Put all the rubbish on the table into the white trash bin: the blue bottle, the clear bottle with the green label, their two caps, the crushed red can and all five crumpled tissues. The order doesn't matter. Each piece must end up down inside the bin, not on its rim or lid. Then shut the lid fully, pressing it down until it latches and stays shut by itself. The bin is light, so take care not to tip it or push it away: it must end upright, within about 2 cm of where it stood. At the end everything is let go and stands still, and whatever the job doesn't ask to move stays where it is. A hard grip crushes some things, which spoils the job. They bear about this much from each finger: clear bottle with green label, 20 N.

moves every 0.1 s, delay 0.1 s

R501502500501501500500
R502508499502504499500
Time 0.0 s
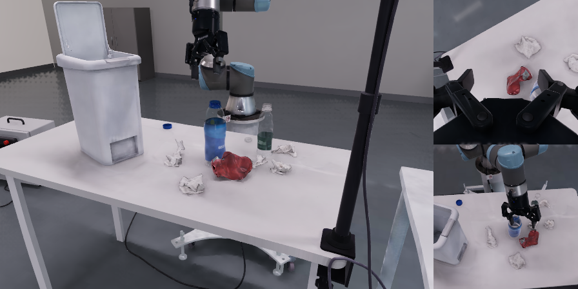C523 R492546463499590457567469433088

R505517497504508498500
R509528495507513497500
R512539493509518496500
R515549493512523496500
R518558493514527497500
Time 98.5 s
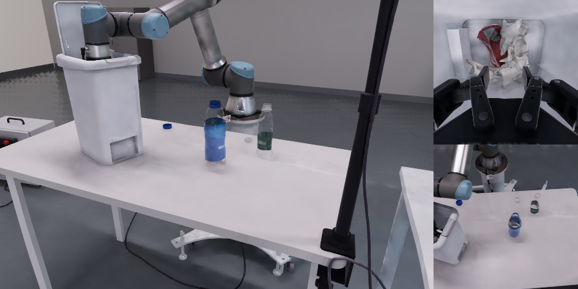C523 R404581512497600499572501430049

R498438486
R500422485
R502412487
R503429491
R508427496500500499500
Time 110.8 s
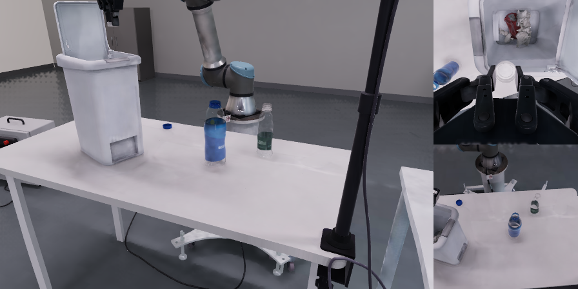C523 R418513509500600500571500430029

R488491500
R494495501
R497496502
R499497502
R500498502
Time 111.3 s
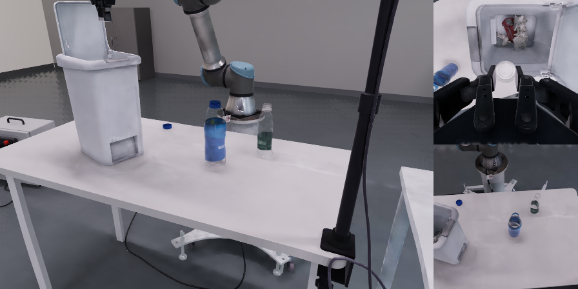C523 R415511509500600500572500430029

R500499502
hold
hold
hold
hold
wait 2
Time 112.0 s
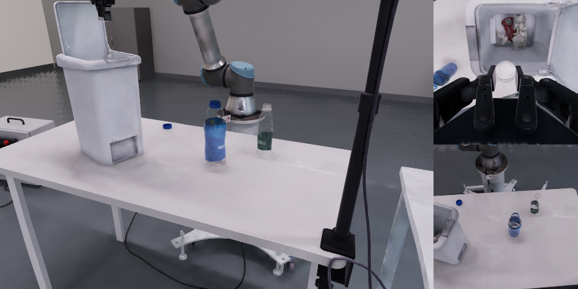C523 R415511509500600500572500430029

R498504498
R493517494
R486538490500500501490
R478563487
R472588486500500502490
R470609490500500503490
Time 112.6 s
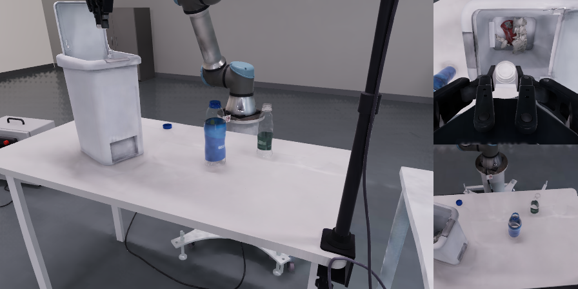C523 R411521506499600500572500430029

R471626496500500503490
R479601500
R483607508501500503490
R487608516
R491613523501500503490
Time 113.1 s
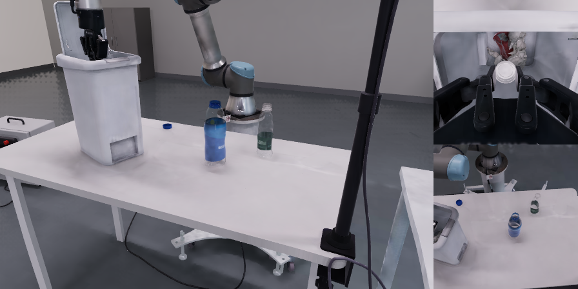C523 R404554506496600500572503430029

R495610528
R499596529
R501573525
R502548518
R501528511
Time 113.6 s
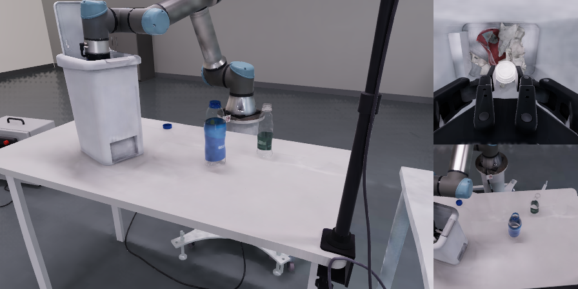C523 R403582513494600500572504430029

R501514506
R500506503
R500503501
hold
hold
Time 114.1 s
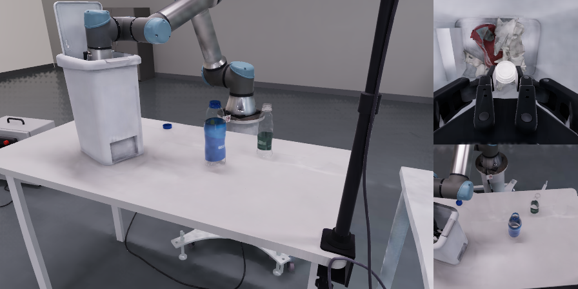C523 R403586515494600500572504430029

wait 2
R500500500500500501521
R500499500500500501521
R500499500500500501521
R500498500500500500521
R500488495500500500515
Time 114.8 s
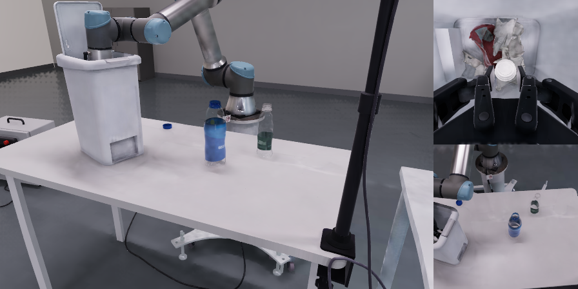C523 R403586515493600500572505430049

R499479491
R499458483500500499500
R499440478
R500425476499500498500
R502417476
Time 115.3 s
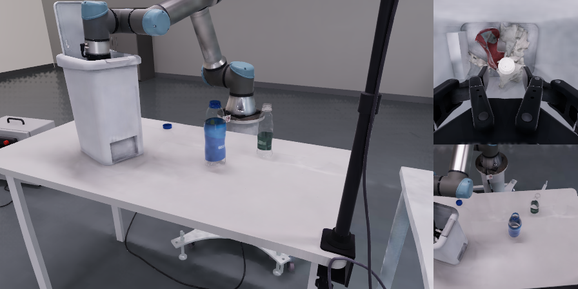C523 R402575511494600500572505430050

R505412480500500497500
R508410483
R507431489500500498512
R511432500500500498512
R515432510500501499512
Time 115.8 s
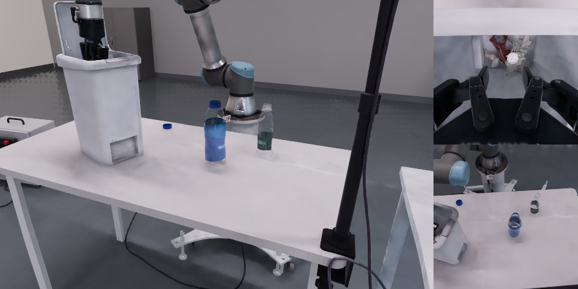C523 R404550506496600500572503430050

R522432526500502499512
R529431539
R535436551500503499500
R539441559
R531457548
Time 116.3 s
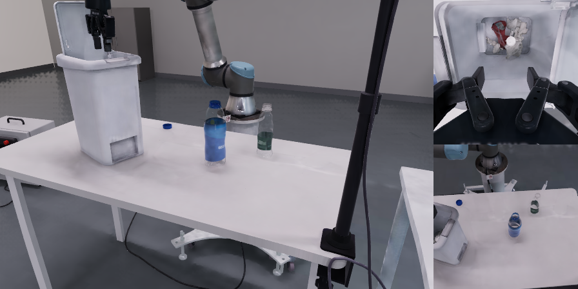C523 R411530515497600500570503429062

R532460551500502499500
R533460553
R537457559499503499500
R540453564499503499500
R537457559500503499500
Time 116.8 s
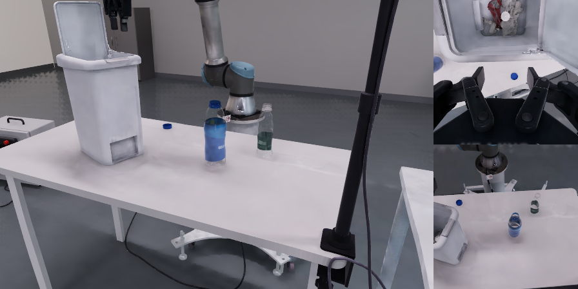C523 R421517532497600500569502428062

R533462554
R524473538
R515483525
R509491514
R504496507
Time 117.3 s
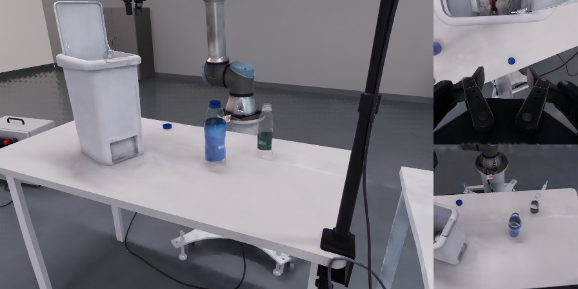C523 R429508544498600500568502426062

R502498504
R501499502
hold
hold
hold
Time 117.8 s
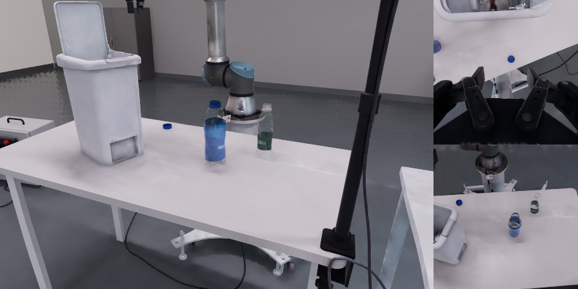C523 R430508545498600500568502426062

R499504499
R497514496
R494530493499501500500
R492550490
R490571489
R490591490500502500500
R492609494
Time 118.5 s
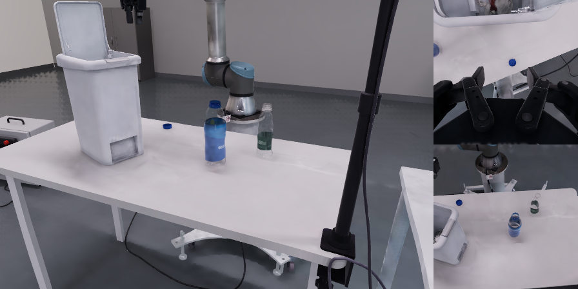C523 R428521543498600500567501426062

R496625501500503499500
R501636510
R503607511
R509611520
R516613528500502500500
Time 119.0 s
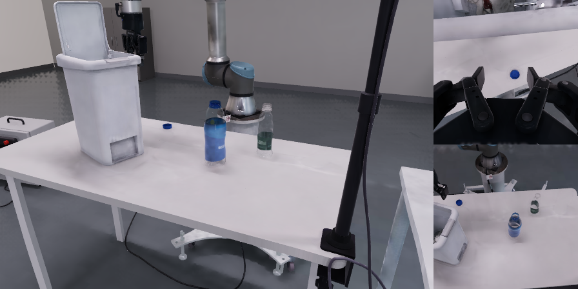C523 R427557544499600500565501424062

R523621539
R520596533
R526596541500502500500
R530592546
R535592553500502499500
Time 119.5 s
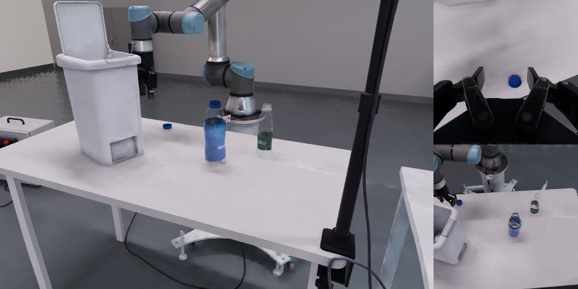C523 R433588554499600500564501423062

R537587556
R537576555500502499500
R533561548
R525544537
R517527524
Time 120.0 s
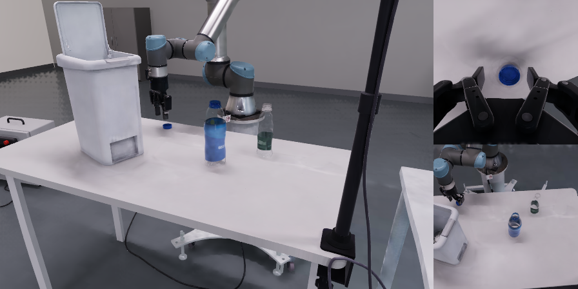C523 R443611570500600500562500422062

R510515514
R505508507
R502504503
R501502501
hold
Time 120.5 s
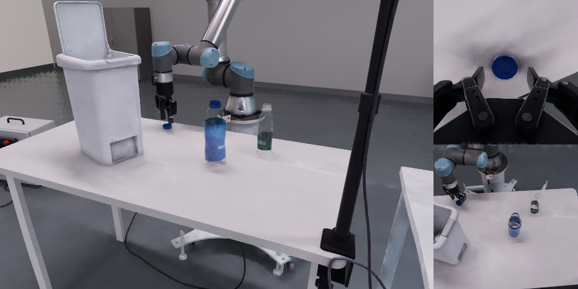C523 R446615574500600500562500422062

hold
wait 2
R499506499
R499512499
R499517499
R500515500
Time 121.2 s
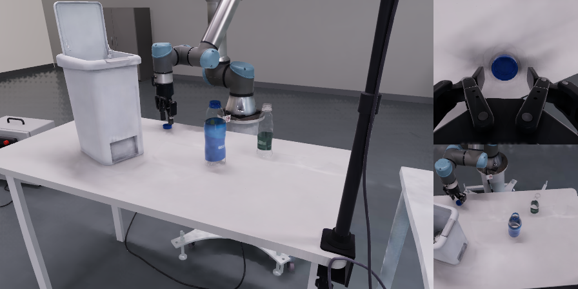C523 R446617573500600500562500422062

R500513501
R500511501
R500507501500500500468
R500504500500500500468
R500502500500500500468
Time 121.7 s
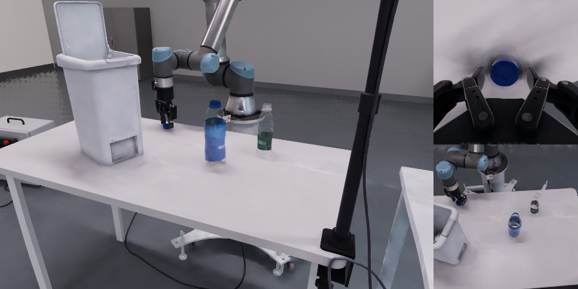C523 R446620573500600500562500422062

hold
R500500500500500500478
R500500500500500500491
R500493501500500500491
R500487501500500500491
R500470500
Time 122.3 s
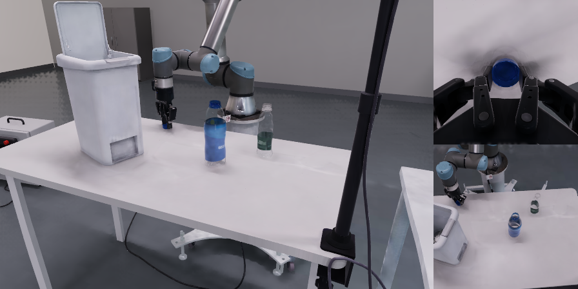C523 R446620574500600500562500422040

R499455498
R498436496
R496422494500499500490
R494412490500498500490
R495429491
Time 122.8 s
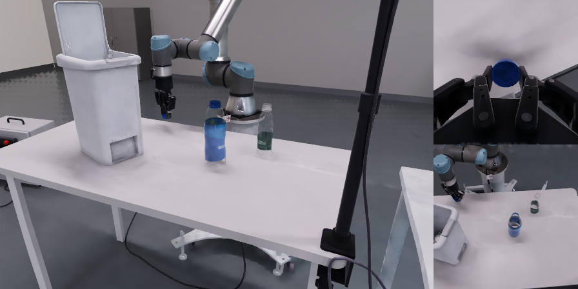C523 R445604572500600500562500422040

R494426488500497501490
R492424484
R490417479499497501490
R486412473499497500490
R489431478
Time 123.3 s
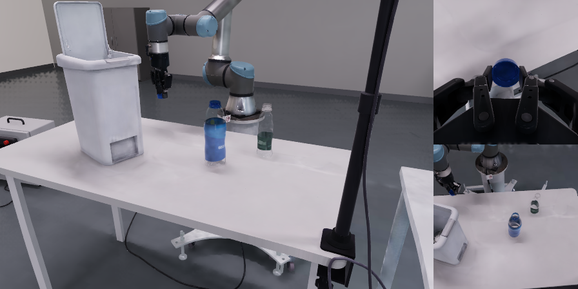C523 R442581568500600500564500423040

R487431474
R485431469500497500490
R481426463
R477423456500497500490
R482440464
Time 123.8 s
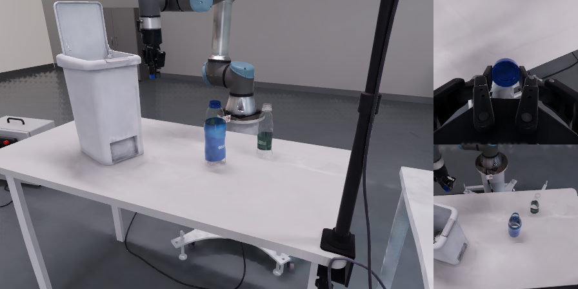C523 R438560558500600500566500425040

R480441461500497501490
R478442456
R474439449500497501490
R470437442
R476451454
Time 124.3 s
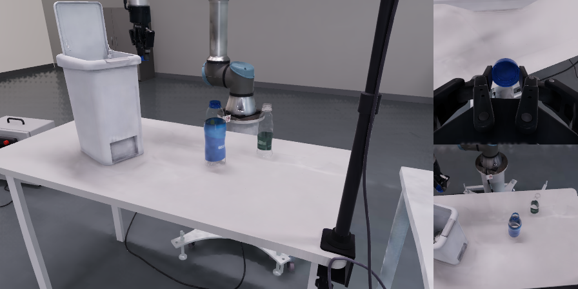C523 R431541545500600500568500427040

R474452451500498500490
R472453447500497500490
R469450440500497500490
R466448434500497500490
R473460448
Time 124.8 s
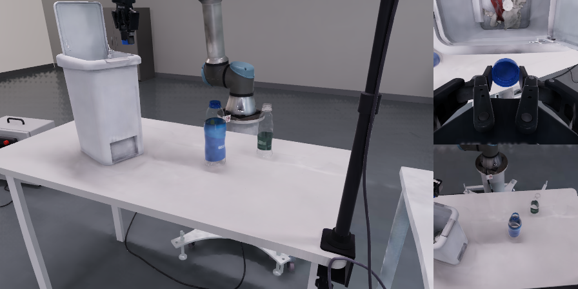C523 R422527528499600500570500428040

R472460446500497500490
R475465452
R476467454
R483475466
R489484477
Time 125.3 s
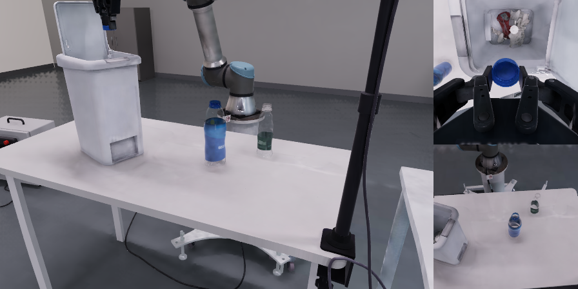C523 R414516513499600500571500430040

R495491488
R498495494
R499497497
R500498499
hold
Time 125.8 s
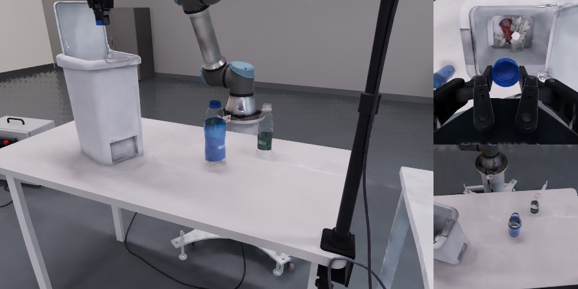C523 R412513509499600500572500430040

hold
hold
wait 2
R498505499
R494518496
R487537492500500501490
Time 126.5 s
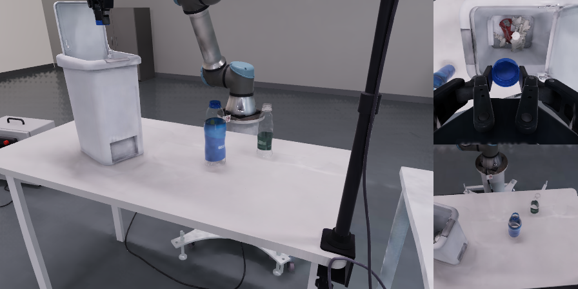C523 R412514509500600500572500430040

R481561489
R476584488500500503490
R474604491500500503490
R475620497500500504490
R479629506501500504490
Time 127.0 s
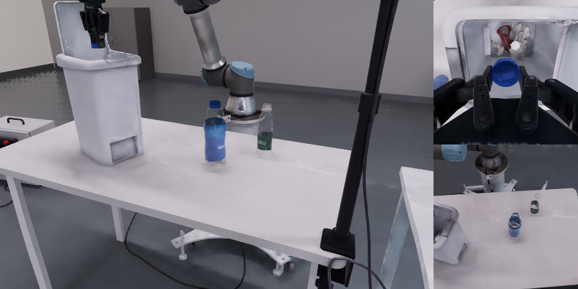C523 R406537505498600500572502430040

R485601508500500503490
R490601515501500503490
R495596521
R498594525500500503490
R500585527
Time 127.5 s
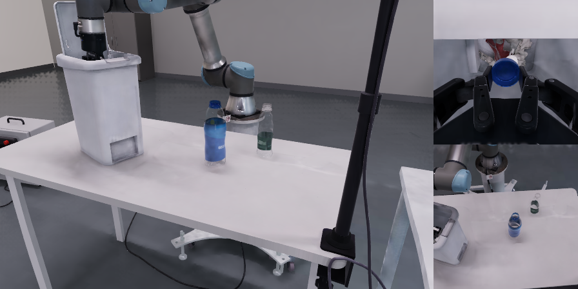C523 R403570509495600501572505431040

R502566523
R502543517
R501524511
R500512506
R499505503
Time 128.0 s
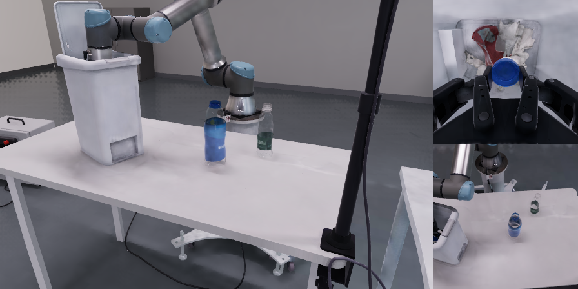C523 R403586514493600501572506431040

R499501502
hold
R500497500
R500497499
R500498499
R500498499
R500499498
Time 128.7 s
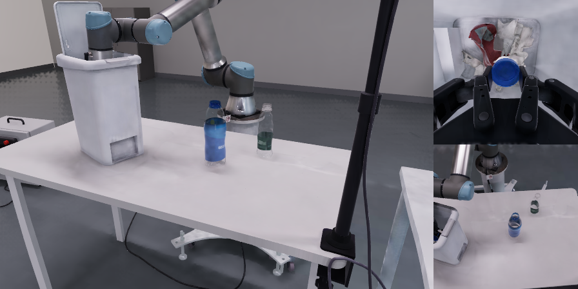C523 R403586515493600501572506431040

hold
hold
hold
hold
hold
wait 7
